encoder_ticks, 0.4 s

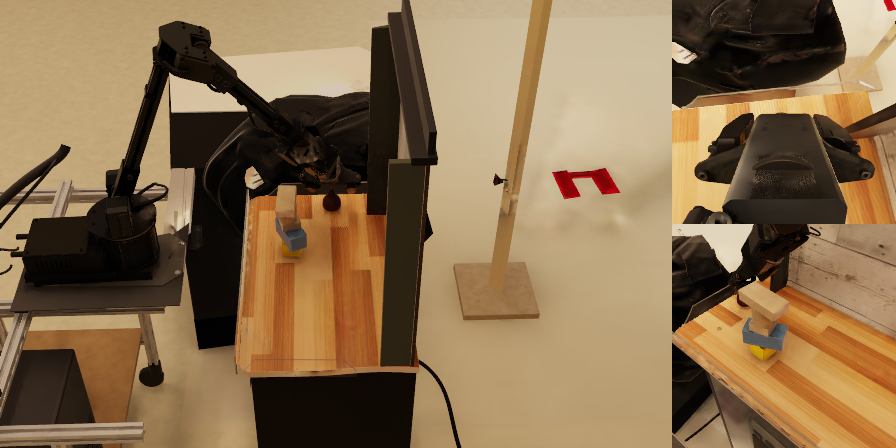R joints 7 22 27 -124 -44 62, 322 133 61, 11 60 -79, 99 -16 2, 51. Camera 248 -1024 966, 5 76 -65, 100 -7 0
2126,2303,2353,638,1552,2757,51

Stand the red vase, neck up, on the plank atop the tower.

2143,2355,2351,692,1586,2693,51
